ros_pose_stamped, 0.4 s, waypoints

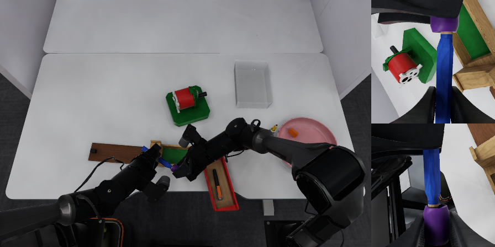R 180 19 125, -29 74 -61, 75 -22 -63, 23. L 215 88 151, 64 -35 -68, -46 54 -71, 13. Camera -4 -4 876, 41 0 -91, 0 -100 0
right_pose: {position: {x: 0.1796, y: 0.0191, z: 0.1251}, orientation: {x: -0.779, y: -0.445, z: -0.061, w: 0.437}}
right_gripper: {position: 0.0226}
left_pose: {position: {x: 0.2148, y: 0.0878, z: 0.1512}, orientation: {x: -0.362, y: 0.842, z: -0.314, w: 0.247}}
left_gripper: {position: 0.0128}

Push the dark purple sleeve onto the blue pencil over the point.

right_pose: {position: {x: 0.1810, y: 0.0280, z: 0.1270}, orientation: {x: -0.780, y: -0.446, z: -0.058, w: 0.436}}
right_gripper: {position: 0.0156}
left_pose: {position: {x: 0.2148, y: 0.0878, z: 0.1512}, orientation: {x: -0.369, y: 0.840, z: -0.314, w: 0.246}}
left_gripper: {position: 0.0000}
